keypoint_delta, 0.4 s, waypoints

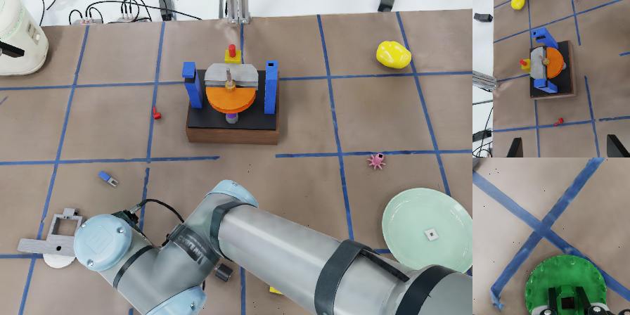R -209 782 98, 0 100 0, 75 0 66, 22. L -286 311 341, 41 86 30, -6 35 -93, 81. Camera 802, -5 91 42, 100 5 0

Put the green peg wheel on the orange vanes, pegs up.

R503463508508501507490501493 L500500500500502496500498505
